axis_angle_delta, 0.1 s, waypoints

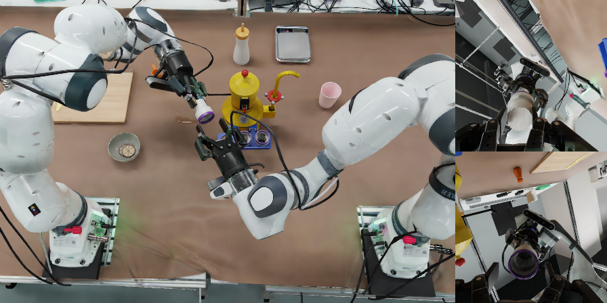R 215 88 309, 88 48 5, -47 83 29, 69. L 279 122 314, -88 -48 -6, 37 -59 -72, 37. Camera -285 17 1158, 44 2 -90, 3 -100 -1

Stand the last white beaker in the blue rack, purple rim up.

right position: 1.1 1.3 -0.2; rotation: -0.18 0.50 -0.85 0.6; gripper: 6.9
left position: -0.2 0.0 0.0; rotation: -0.51 0.86 -0.06 0.2; gripper: 0.1
